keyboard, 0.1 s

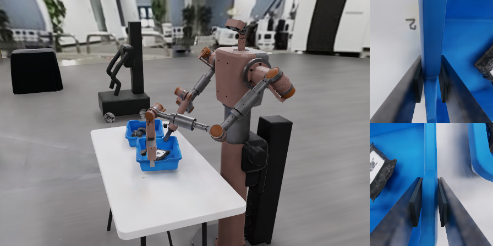R -116 790 1881, -48 85 -23, -10 21 97, 15. L -169 796 1567, -2 98 22, -11 -22 97, 15. Camera 868, 0 34 94, 100 0 0

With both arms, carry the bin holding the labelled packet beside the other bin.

R> f2 w1 x15 L> f2 x15
